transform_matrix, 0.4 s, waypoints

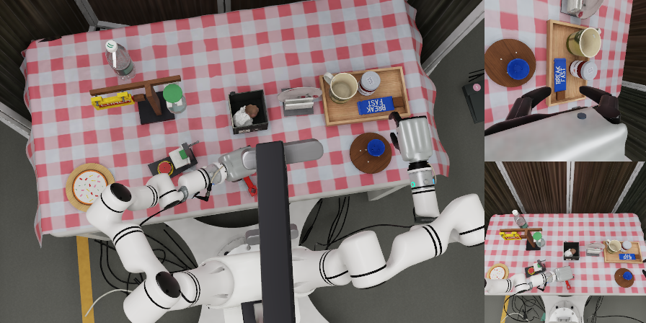R 344 -417 224, 51 20 -84, 85 3 53, 38, tips 2 70 130, 4 130 137, -8 89 82, -26 88 79, -46 93 78. L 298 -12 31, -16 -6 -99, 32 -95 0, 29, tips -3 70 131, -2 121 138, 9 85 83, 27 86 78, 45 93 75. Camera 37 37 1814, 17 -2 -99, -14 -99 0
right matrix: -0.126 0.849 0.514 0.344 0.980 0.028 0.195 -0.417 0.152 0.528 -0.835 0.224; gripper: 0.038; thumb: 0.002 0.070 0.130; index: 0.004 0.130 0.137; middle: -0.008 0.089 0.082; ring: -0.026 0.088 0.079; little: -0.046 0.093 0.078
left matrix: 0.933 0.323 -0.160 0.298 0.318 -0.946 -0.058 -0.012 -0.171 0.003 -0.985 0.031; gripper: 0.029; thumb: -0.003 0.070 0.131; index: -0.002 0.121 0.138; middle: 0.009 0.085 0.083; ring: 0.027 0.086 0.078; little: 0.045 0.093 0.075

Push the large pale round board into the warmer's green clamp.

right matrix: -0.127 0.849 0.513 0.344 0.980 0.027 0.197 -0.417 0.153 0.528 -0.835 0.224; gripper: 0.044
left matrix: 0.931 0.328 -0.162 0.300 0.323 -0.945 -0.057 -0.011 -0.172 0.001 -0.985 0.066; gripper: 0.035; index: -0.001 0.120 0.138
